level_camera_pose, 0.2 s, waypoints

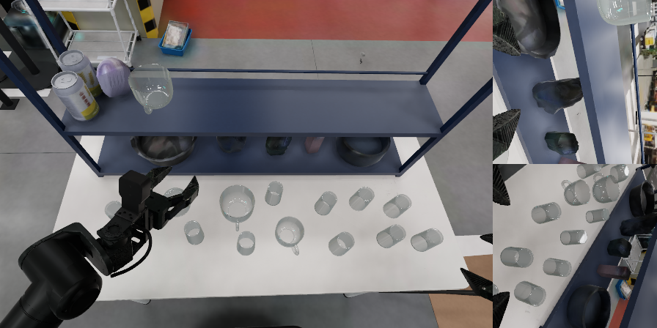R 491 626 149, -54 63 56, 72 -1 70, 95. L -138 654 343, 34 42 84, 93 1 -38, 64. Camera 849, 3 87 49, 100 -3 0
R623656287446563556572499570095 L465664336534542584593501462064

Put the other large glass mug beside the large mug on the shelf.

L476674327533551580592500462069
